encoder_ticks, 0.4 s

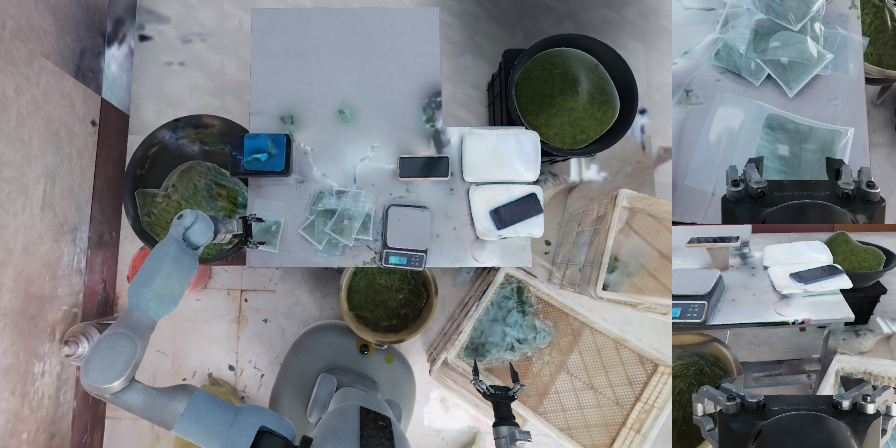R joints -111 77 73 136 18 -33 -38, 297 -336 133, 78 20 -59, 26 -97 1, 104. L joints 100 16 -39 -82 -50 0 52, 419 467 89, 19 -39 -90, -91 -42 -1, 65. Camera 420 199 1253, 9 5 -99, 35 -94 -1
784,2923,2876,3596,2255,1668,1613,104,3188,2225,1607,1118,1475,2051,2638,65

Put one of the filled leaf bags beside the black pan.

784,2923,2876,3596,2255,1668,1613,104,3398,2273,1535,1169,1427,1977,2554,59
